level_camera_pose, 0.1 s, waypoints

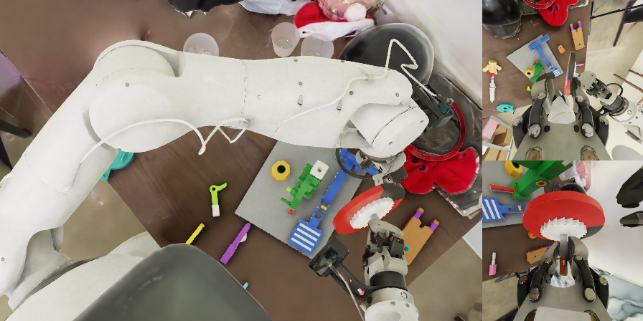R 245 1034 63, 4 57 82, 40 -76 51, 15. L 240 958 157, 24 96 -15, 54 -26 -80, 27. Camera 1264, 0 98 17, 100 0 0
R561759266504557582540424551015 L560739289524596485554474420027

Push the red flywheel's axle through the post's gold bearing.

R562760268500550586532418548000 L560739289524596485554474420028
